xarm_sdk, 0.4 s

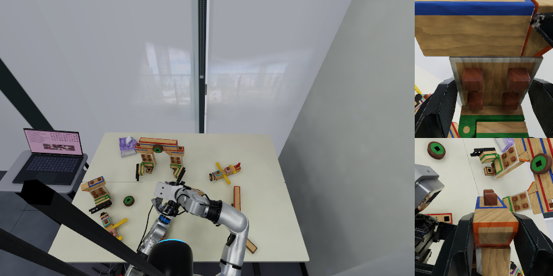R 346 55 265, 60 52 -60, 79 -28 55, 32. L 351 15 214, 76 -51 40, -60 -32 73, 63. Camera -62 -68 1000, 68 -4 -73, -3 -100 2
right.set_servo_cartesian([345.7, 55.3, 265.5, 137.8, -35.5, 98.5])
right.set_gripper_position(328)
left.set_servo_cartesian([350.7, 15.0, 214.3, 61.5, -33.5, 72.6])
left.set_gripper_position(659)

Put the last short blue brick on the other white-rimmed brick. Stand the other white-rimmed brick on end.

right.set_servo_cartesian([345.9, 55.1, 265.0, 137.8, -35.5, 98.5])
right.set_gripper_position(484)
left.set_servo_cartesian([349.5, 14.2, 215.7, 61.1, -33.5, 72.5])
left.set_gripper_position(229)
